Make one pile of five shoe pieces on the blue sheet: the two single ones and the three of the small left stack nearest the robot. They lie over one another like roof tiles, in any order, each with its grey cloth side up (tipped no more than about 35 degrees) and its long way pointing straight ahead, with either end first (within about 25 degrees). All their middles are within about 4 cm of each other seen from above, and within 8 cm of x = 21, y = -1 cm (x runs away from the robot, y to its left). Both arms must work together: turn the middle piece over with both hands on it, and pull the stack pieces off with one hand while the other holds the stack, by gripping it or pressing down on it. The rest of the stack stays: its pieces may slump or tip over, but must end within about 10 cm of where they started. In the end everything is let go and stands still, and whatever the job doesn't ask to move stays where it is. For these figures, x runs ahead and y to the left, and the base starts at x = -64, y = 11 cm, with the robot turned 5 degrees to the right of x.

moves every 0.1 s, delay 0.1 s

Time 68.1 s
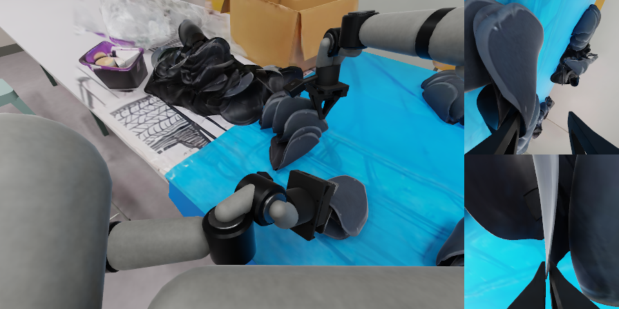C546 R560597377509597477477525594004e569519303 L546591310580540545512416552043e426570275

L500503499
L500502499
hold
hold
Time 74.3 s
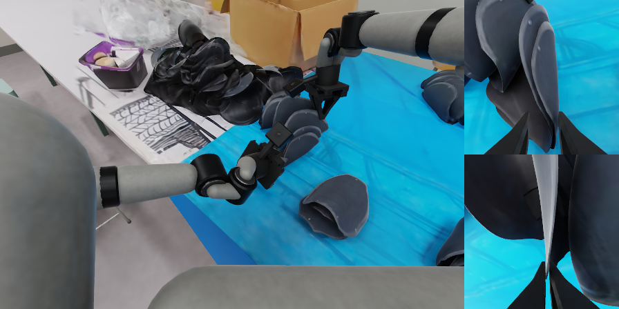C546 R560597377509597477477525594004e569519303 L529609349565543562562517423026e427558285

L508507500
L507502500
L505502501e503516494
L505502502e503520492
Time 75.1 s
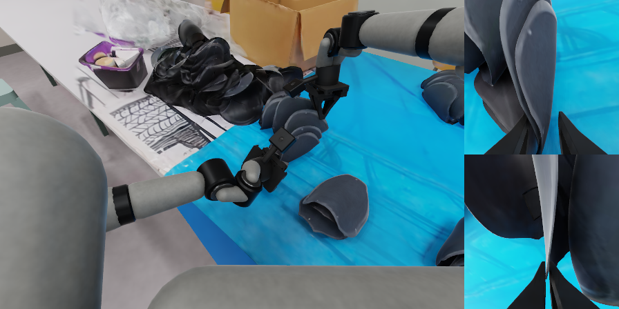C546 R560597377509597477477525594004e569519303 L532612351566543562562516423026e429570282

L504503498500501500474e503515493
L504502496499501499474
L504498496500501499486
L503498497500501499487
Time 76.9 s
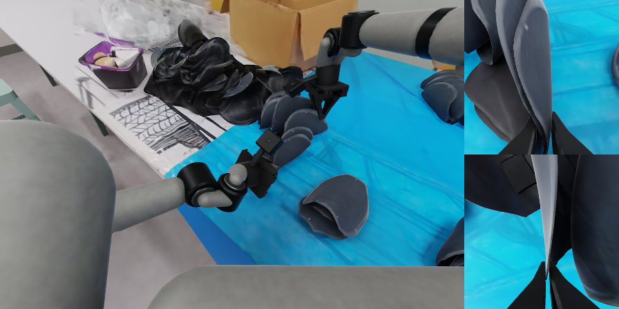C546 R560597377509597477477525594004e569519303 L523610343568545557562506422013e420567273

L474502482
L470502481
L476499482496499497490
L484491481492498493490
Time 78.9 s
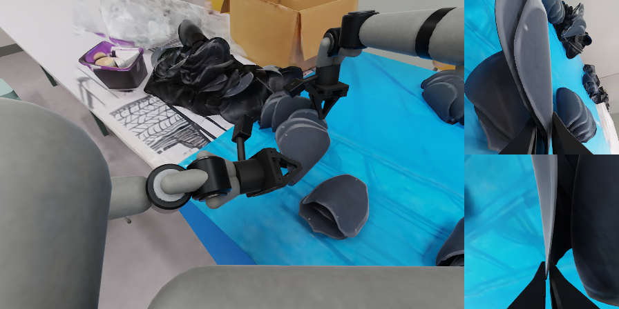C546 R560597377509597477477525594004e569519303 L531583323588524540537412470013e413547270

L512486496486496486490
L513485496486497486490e504497507
L513486496486497486490e505495508
L512486496487497487490
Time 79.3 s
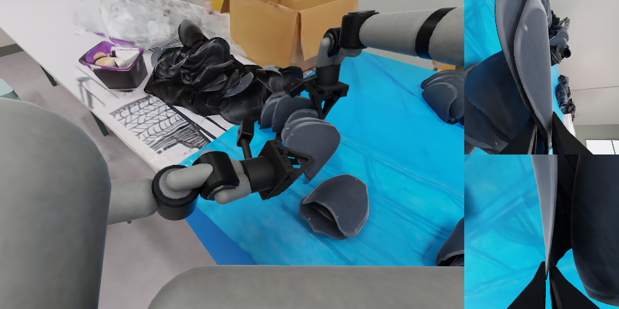C546 R560597377509597477477525594004e569519303 L536577320591515539520402491012e414549271

L511490497486496486490
L512490496486496485490
L512492495486497486490
L512493495485497486490
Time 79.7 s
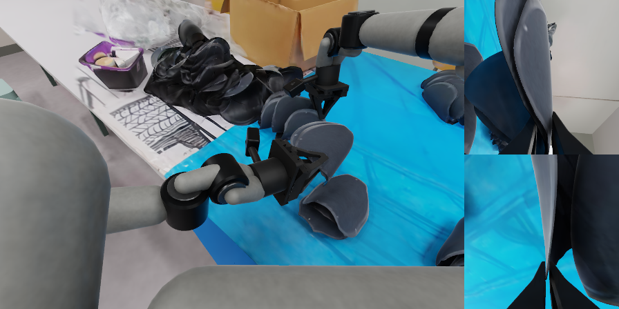C546 R560597377509597477477525594004e569519303 L540573318591507542502401511012e416553272

L511497495484497487490
L510500494484497487490
L507506494484498488490
L505510495485498490490e508540482
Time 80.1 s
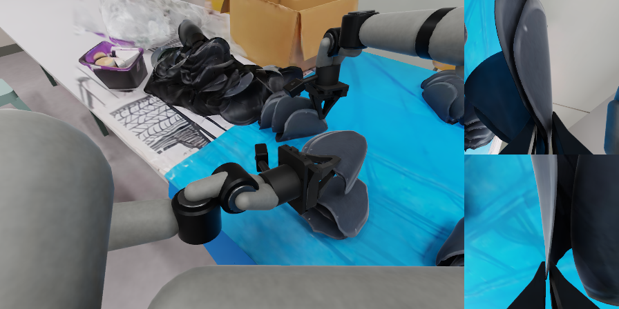C546 R560597377509597477477525594004e569519303 L544574315590501544485407533012e418562270

L503510498489499493490
L503508495492500495490
L502507497494500496490
L501507498494500497490
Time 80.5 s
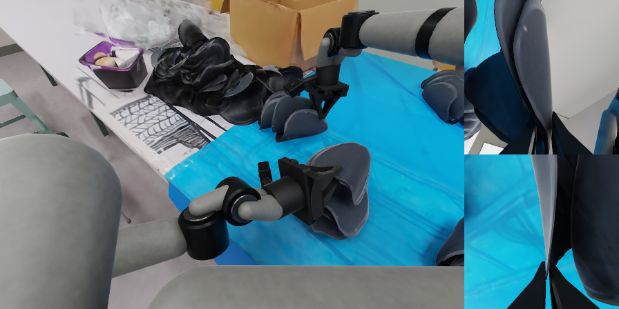C546 R560597377509597477477525594004e569519303 L545577314589499546477413543012e420572265

L501507497495500497490
L501505498495501497490
L501504499495501497490
L501504498495500497490
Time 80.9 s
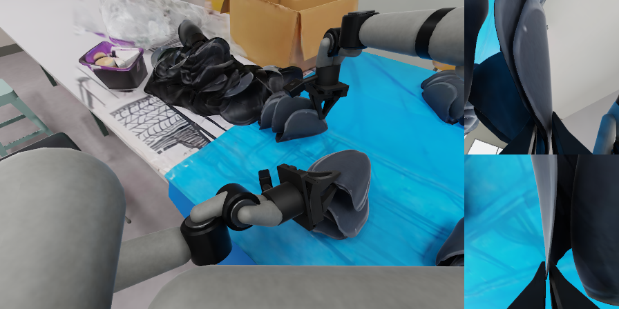C546 R560597377509597476477525594004e569519303 L545580313589499545474417549012e422578261

L501503497496500498490
hold
hold
L500498502
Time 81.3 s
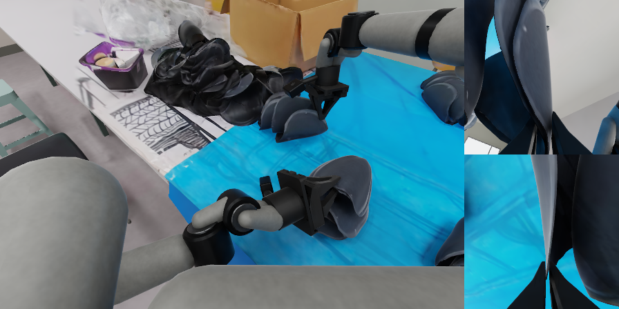C546 R561598380509597477477525594004e570521305 L547583315589499546473419551012e425582260

L500498501
hold
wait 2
R500504500 L496507499496499499490
R500509500 L492515497492497498490
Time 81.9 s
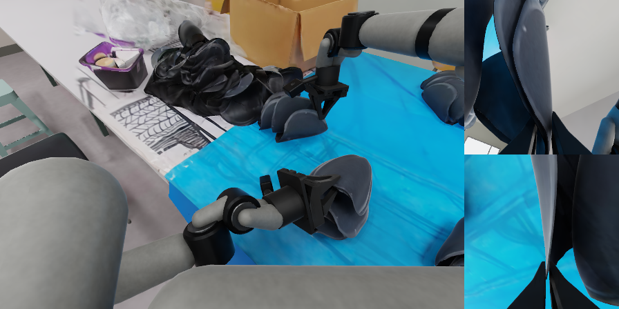C546 R561599380509597477477524594004e570521306 L547583315589499546472419552012e425583257

R500512499 L491520496490497498490
R499511499 L492519495491498498490
R499507500 L495512497495498499490
R499507499500500501519 L499509497e502501493
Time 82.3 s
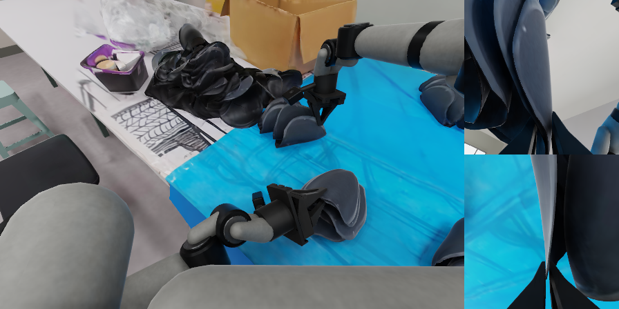C546 R564606378510597477477525594004e572526304 L547595311587502549468427560012e430591247

R499507499500500501519 L500508500
R499506498499500500514e495500501 L500509500
R499502498e494498500 L498503502500499500514
R496500499 L497498504500499500512
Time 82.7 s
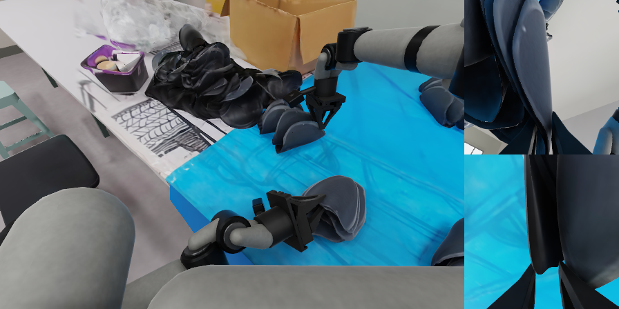C546 R565609378510597477478525594021e572527304 L547597311587502548468427560013e430592245

R497499500 L497499503500499501510
L500497501502501506507
L500497501505501513507
L500495502507501516510e481465542
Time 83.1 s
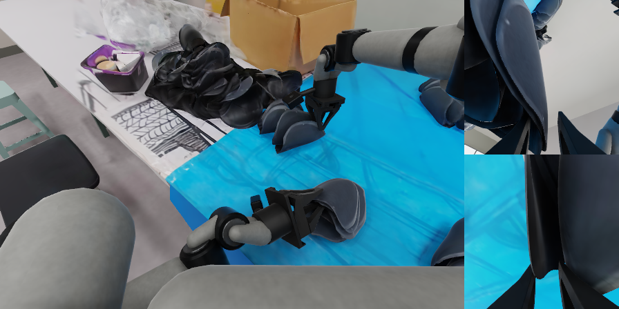C546 R565609378510597476478525594021e571527304 L547596311587507548474424559028e429589248

L497496505509501517507
L497496506509501516510
L499496503508502516507
L498497504506500510500
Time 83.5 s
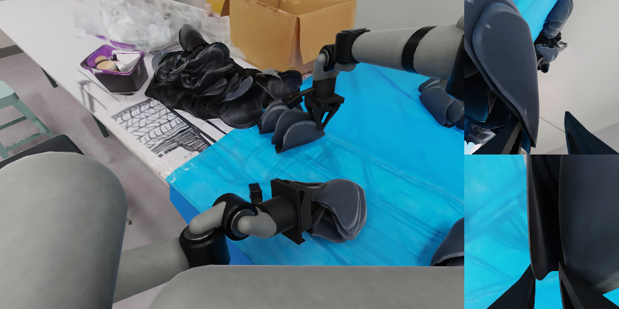C546 R564609378510597476477525594021e571527304 L546595312586521547493414551040e425579260

Re495497500 L499497503503499503500
Re495497500
L499501501
L499501502
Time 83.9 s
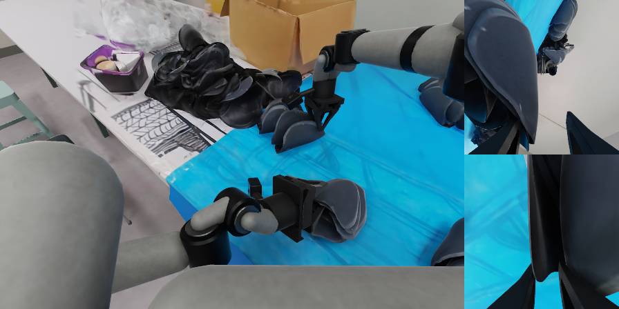C546 R564609377510597476477525594021e570527304 L546594312585522547495413549040e425577263

L498501502
hold
hold
hold
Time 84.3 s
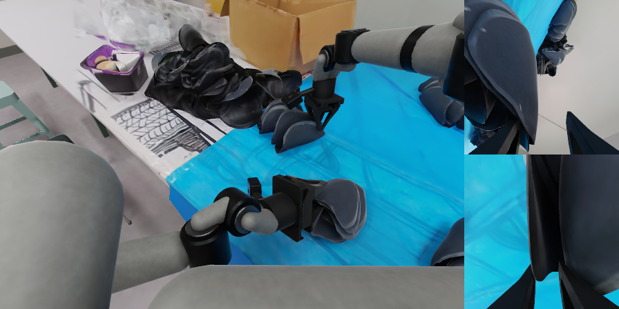C546 R564609378510597477477525594021e570527304 L546594312585522548495413549040e424576263

hold
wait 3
R499489502 L493499491
R498479504 L486498482
R497470506 L477498484502501504500
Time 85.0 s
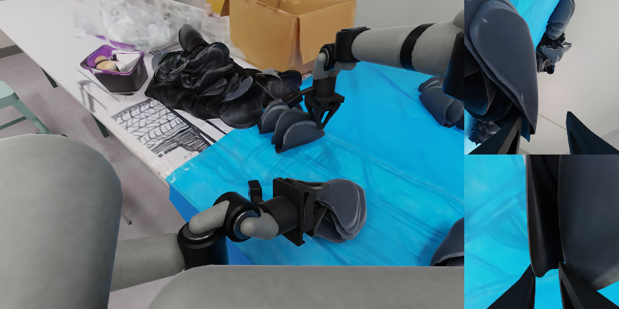C546 R564606379510597477477524594021e569525304 L544594307586521547494414550040e422567264

R496467505 L475495489505501504500
R497469504 L480492495507502504500
R498473502 L485492501507502505500
R500478501 L490492503507502504500
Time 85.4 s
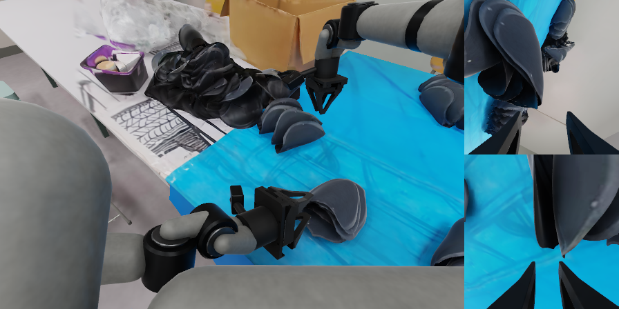C546 R562594381509597478477524594021e567521304 L536591306584522549500409542040e417548265

R500483500 L493494500505502503500
R501487500 L495496500503501502500
R500493499 L495495500503502502500
R500497498 L495495499504502502500
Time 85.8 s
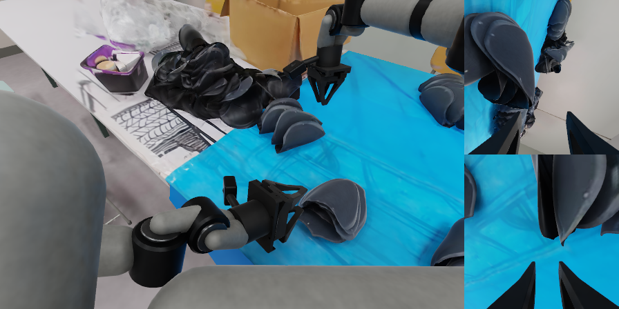C546 R562590382509597478477524594021e566519304 L533590306584523549504407536040e416541264

R500499498 L494495500504502502500
R501499498e494498500 L495496499503502502500
R500499498e493498500 L496496500503502502500
R499498498 L497496499503501501500
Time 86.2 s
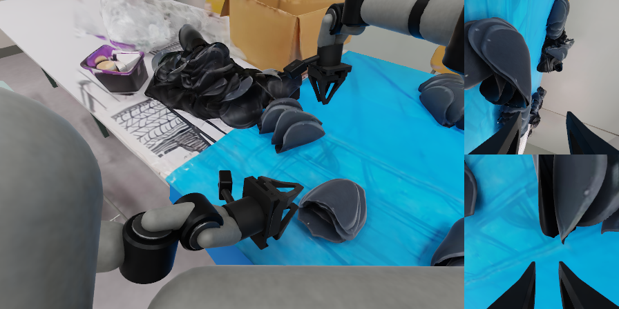C546 R563590381510597477478524594021e565519304 L531588307584523549508405531040e416537262

R499498499 L496496499502501501500
L496497499502501501500
L498498500
L500500498
